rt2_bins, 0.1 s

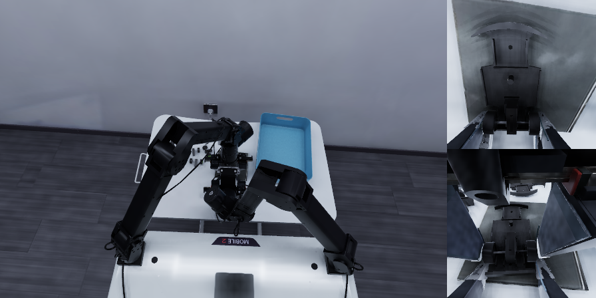R 302 26 14, 91 1 -41, 1 -100 0, 49. L 325 25 23, -3 0 -100, 5 -100 0, 50. Camera -169 36 938, 54 1 -84, 4 -100 1

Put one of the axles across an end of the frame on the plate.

0 128 128 128 128 128 128 133 129 129 128 128 127 127 140
